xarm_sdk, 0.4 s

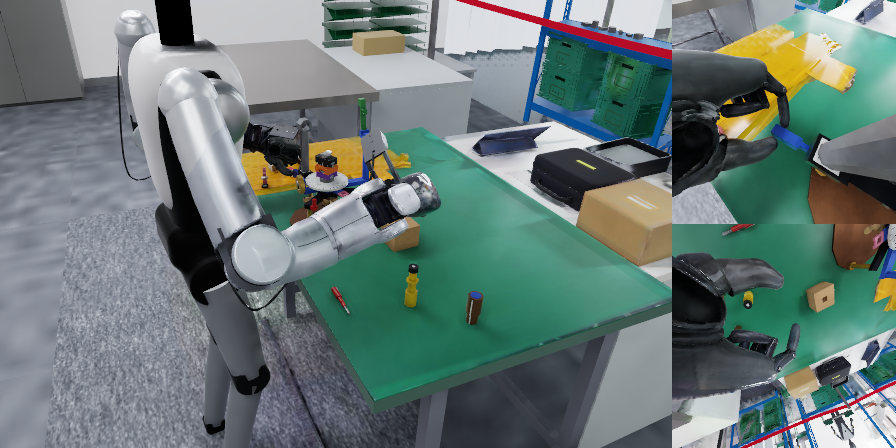R 399 -320 245, 13 71 -70, 98 -1 17, 50, tips 80 126 74, 41 143 147, 26 99 68, 2 107 72, -20 113 68. L 376 202 80, 17 -60 -78, -98 -12 -13, 18, tips 47 -127 83, 7 -124 143, -8 -97 68, -29 -99 69, -49 -97 67. Camera -161 -1176 768, 38 77 -51, 90 -44 0
right.set_servo_cartesian([399.4, -320.5, 244.8, 166.0, -44.2, 99.5])
right.set_gripper_position(412)
right.move_thumb(80.0, 126.0, 74.0)
right.move_index(41.3, 142.7, 146.7)
right.move_middle(25.9, 99.5, 68.3)
right.move_ring(1.7, 106.8, 71.6)
right.move_little(-20.5, 113.1, 67.7)
left.set_servo_cartesian([376.0, 201.9, 80.2, -170.9, -37.5, -88.5])
left.set_gripper_position(155)
left.move_thumb(47.3, -126.6, 82.7)
left.move_index(6.9, -123.9, 143.2)
left.move_middle(-8.4, -96.6, 67.7)
left.move_ring(-29.4, -99.3, 69.3)
left.move_little(-49.2, -97.3, 67.4)

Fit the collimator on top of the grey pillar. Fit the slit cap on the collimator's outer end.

right.set_servo_cartesian([416.3, -347.0, 217.8, 172.8, -31.9, 90.6])
right.set_gripper_position(436)
right.move_thumb(79.1, 126.7, 73.4)
right.move_index(41.3, 142.3, 146.6)
right.move_middle(25.9, 99.4, 68.5)
right.move_ring(1.6, 106.9, 71.4)
left.set_servo_cartesian([372.9, 236.5, 111.5, -169.5, -36.2, -89.8])
left.set_gripper_position(461)
left.move_thumb(55.1, -119.6, 98.6)
left.move_index(4.8, -139.1, 150.4)
left.move_little(-49.2, -97.4, 67.3)
